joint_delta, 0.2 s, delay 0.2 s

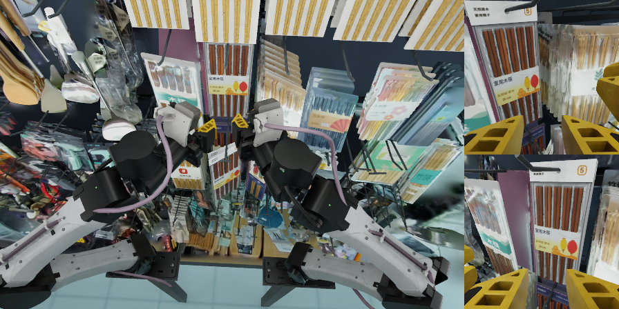R joints 59 48 66 -19 36 0, 220 -49 1249, 92 40 -2, 40 -92 0, 28. L joints -54 46 64 -20 -22 1, 216 43 1238, 85 -52 -4, -53 -85 -3, 29. Camera -170 -27 1713, 54 1 -84, 5 -100 2

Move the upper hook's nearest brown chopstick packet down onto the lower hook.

R484624774355510495503 L464636778376354489501
